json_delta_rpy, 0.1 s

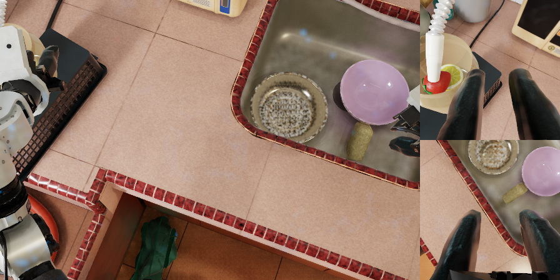R 341 -297 174, 39 30 -87, 59 -81 -1, 32. L 435 265 238, 84 3 -54, 12 -99 12, 20. Camera 76 5 922, 32 1 -95, 2 -100 0

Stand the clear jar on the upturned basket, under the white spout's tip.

{"left": {"position": {"x": -3.5, "y": -3.2, "z": 2.4}, "grip": 0.29}}
